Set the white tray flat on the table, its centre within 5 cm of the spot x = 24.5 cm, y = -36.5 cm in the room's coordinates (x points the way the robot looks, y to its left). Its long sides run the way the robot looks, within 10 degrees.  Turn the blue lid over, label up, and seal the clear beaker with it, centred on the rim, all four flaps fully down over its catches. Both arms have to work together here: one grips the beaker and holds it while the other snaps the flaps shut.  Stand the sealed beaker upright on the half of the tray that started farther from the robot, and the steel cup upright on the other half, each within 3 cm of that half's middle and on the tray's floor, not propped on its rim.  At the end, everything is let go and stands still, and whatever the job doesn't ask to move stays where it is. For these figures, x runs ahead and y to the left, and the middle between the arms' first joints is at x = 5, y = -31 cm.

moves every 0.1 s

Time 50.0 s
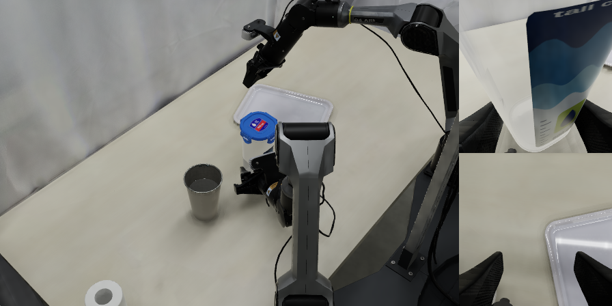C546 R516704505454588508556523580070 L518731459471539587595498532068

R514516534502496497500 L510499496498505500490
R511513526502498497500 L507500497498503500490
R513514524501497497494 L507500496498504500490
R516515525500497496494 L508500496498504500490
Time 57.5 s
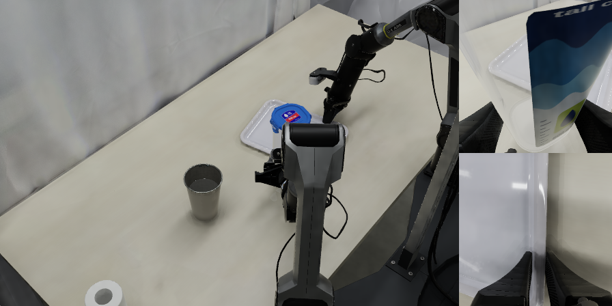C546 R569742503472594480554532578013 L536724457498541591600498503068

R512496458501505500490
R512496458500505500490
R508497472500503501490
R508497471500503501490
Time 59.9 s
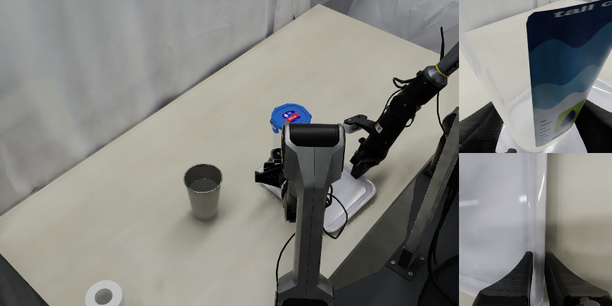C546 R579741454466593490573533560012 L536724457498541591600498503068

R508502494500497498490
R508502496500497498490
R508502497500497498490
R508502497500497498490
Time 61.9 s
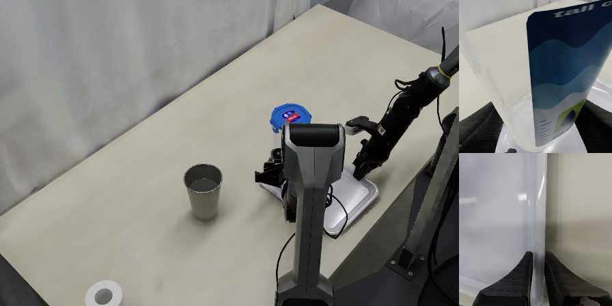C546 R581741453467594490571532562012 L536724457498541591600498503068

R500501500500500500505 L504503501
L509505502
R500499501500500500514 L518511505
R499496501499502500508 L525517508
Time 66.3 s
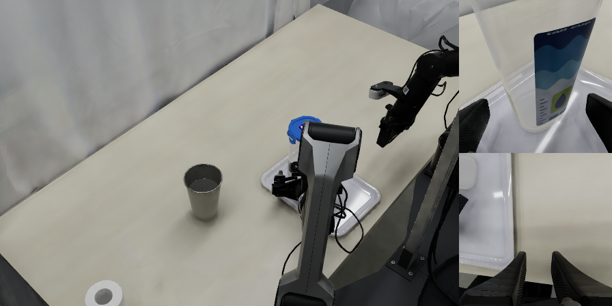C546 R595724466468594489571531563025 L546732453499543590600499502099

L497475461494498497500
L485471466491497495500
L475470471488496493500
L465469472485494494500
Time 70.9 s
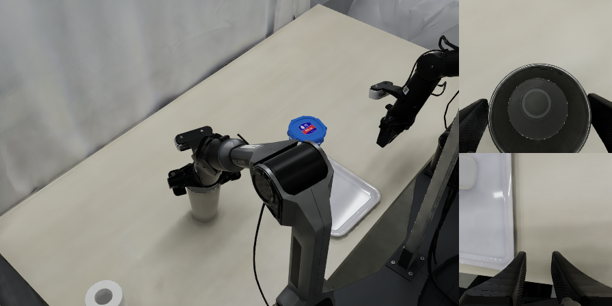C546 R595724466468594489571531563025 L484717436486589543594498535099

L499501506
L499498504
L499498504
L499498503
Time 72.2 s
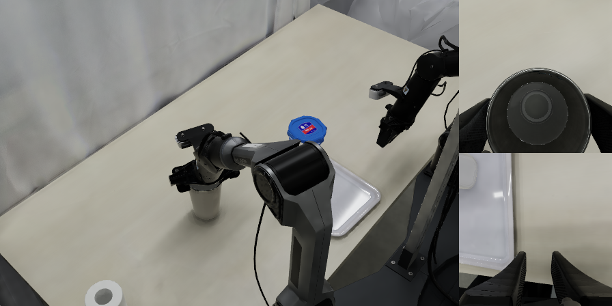C546 R595724466468594489571531563025 L486714437485588545594498535088

L535476490501504500490
L542484487500504500490
L544490486499504499490
L531494489
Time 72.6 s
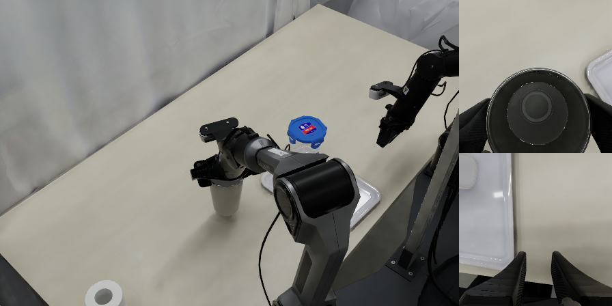C546 R595724466468594489571531563025 L499708434487588546595498530088

L530495490499502500490
L535494491499503500490
L542493491499504500490
L531495492
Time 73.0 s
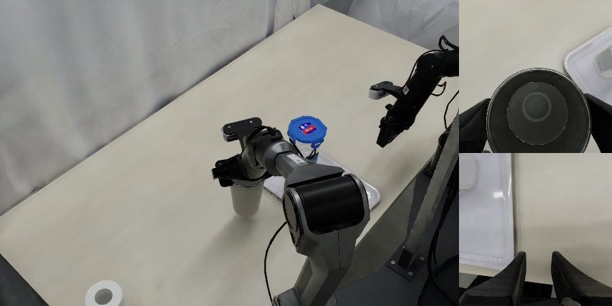C546 R595724466468594489571531563025 L511706432489588546596499527088

L531496494500502500490
L535496495500503500490
L541496495500503500490
L530497495
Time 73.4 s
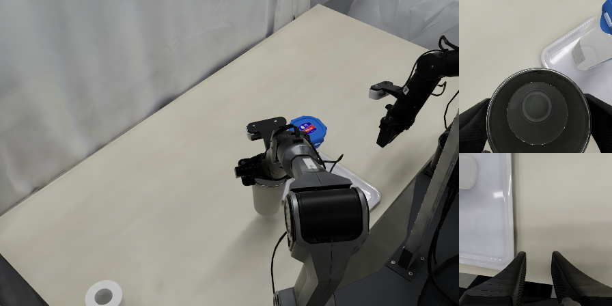C546 R595724466468594489571531563025 L523705432491588547597498523088

L530498497499502501490
L533498499499503501490
L539498501500503500490
L529498502
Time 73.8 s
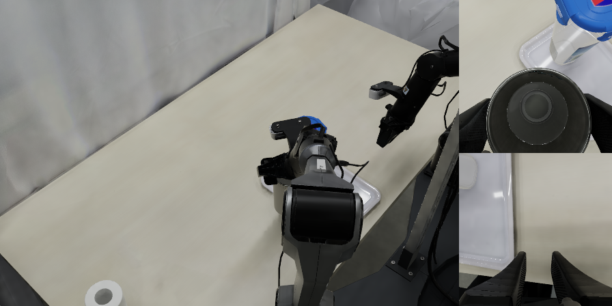C546 R595724466468594489571531563025 L535705431492588547598498519088

L529499505500502501490
L532501508499503501490
L538502510499503501490
L528501508
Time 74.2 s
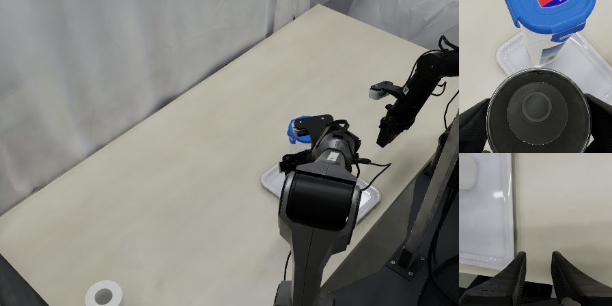C546 R595724466468594489571531563025 L547706434494588547599498515088

L528502509500502501490
L530503511500503502490
L536504514500503502490
L527502511
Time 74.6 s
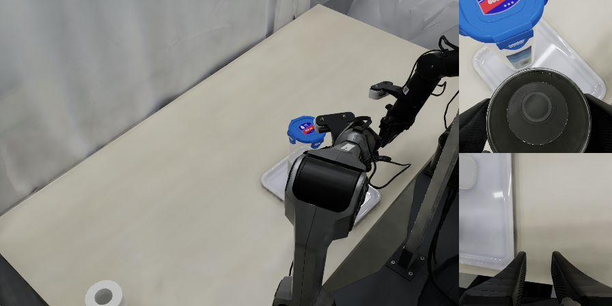C546 R595724466468594489571531563025 L558707438496588547599498512088

L525507512500502501490
L526512514500502501490
L521511511
L514512508
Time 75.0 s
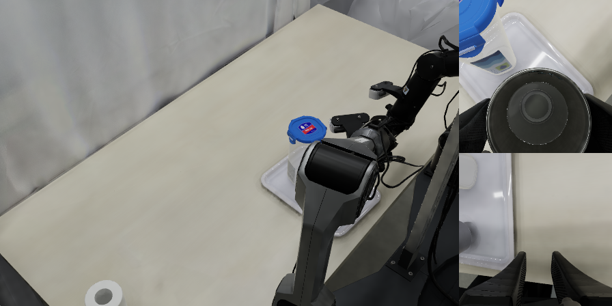C546 R595724466468594489571531563025 L566711441496589546600499510088

L508514506502501501490
L504512505
L501510502
L499506500
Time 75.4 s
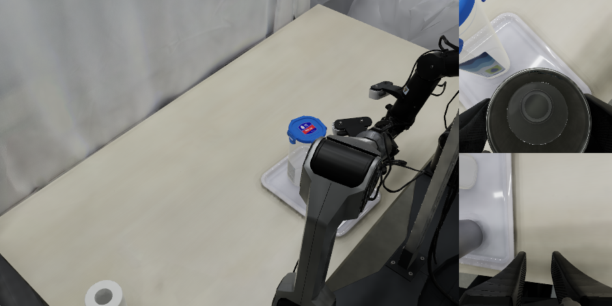C546 R595724466468594489571531563025 L568715442496588548600499509088

L499503499
L499501499500501501514
L499501499500501501513
L498501499500501501510
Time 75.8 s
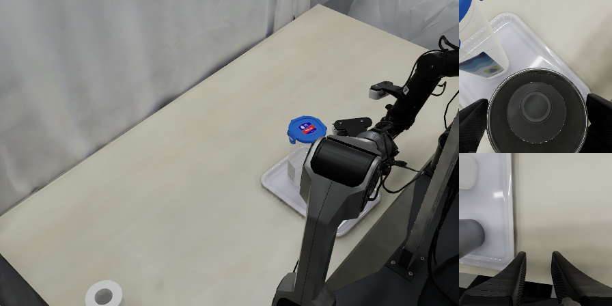C546 R595724466468594489571531563025 L568715443497588548600498509098

L498501499
L498501499
L498501499
L498498497
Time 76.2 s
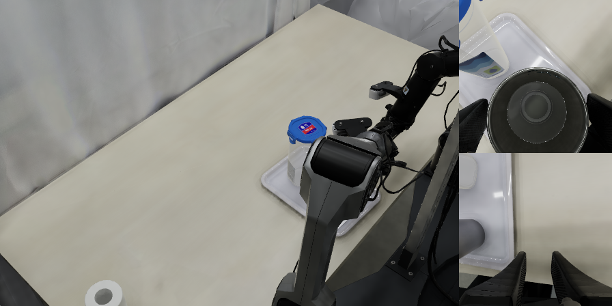C546 R595724466468594489571531563025 L568715443497588548600499509099

L498494495
L499484490
L500474484
L500467479
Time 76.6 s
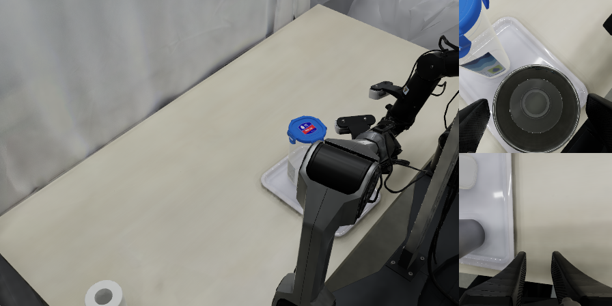C546 R595724466468594489571531563025 L568710440497587549600499507099

L500463476
L500468480
L501474485
L501484491
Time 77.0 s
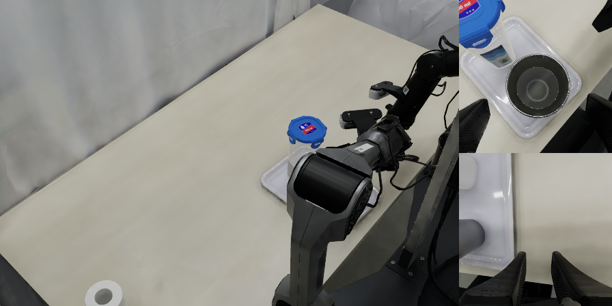C546 R595724466468594489571531563025 L568701434496587548600500508099

L501492495
L501495498
L501496499
L501496499
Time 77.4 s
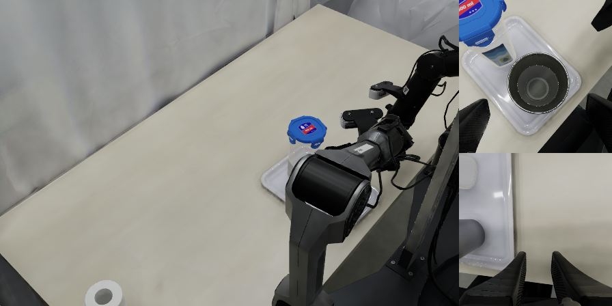C546 R595724466468594489571531563025 L568700433496588548600500508099

L501496499
L501497500
L501497500
hold
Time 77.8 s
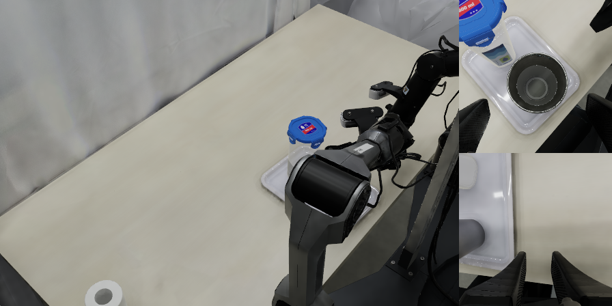C546 R595724466468594489571531563025 L568699433496588548600500509099

hold
hold
hold
hold
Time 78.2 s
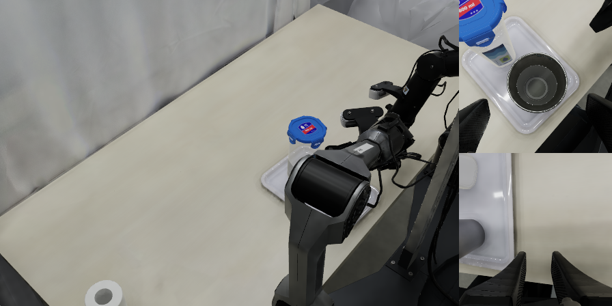C546 R595724466468594489571531563025 L568699433496588548600500509099

hold
hold
hold
hold
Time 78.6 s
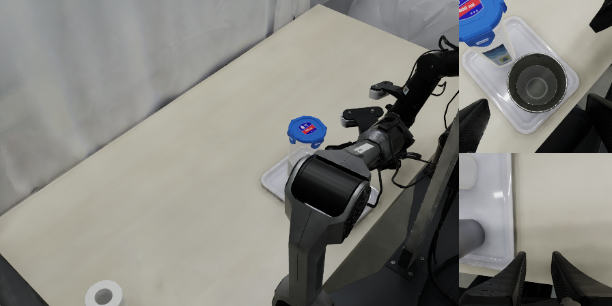C546 R595724466468594489571531563025 L568699433496588548600499509099

hold
hold
hold
hold
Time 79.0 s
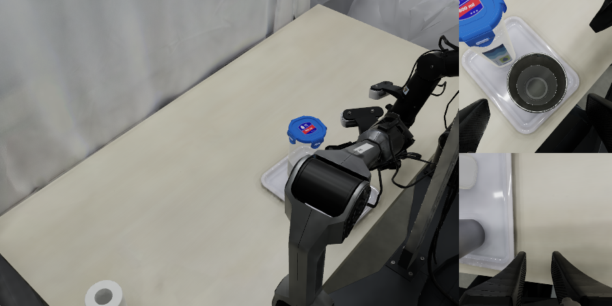C546 R595724466468594489571531563025 L568699433496588548600499509099

done
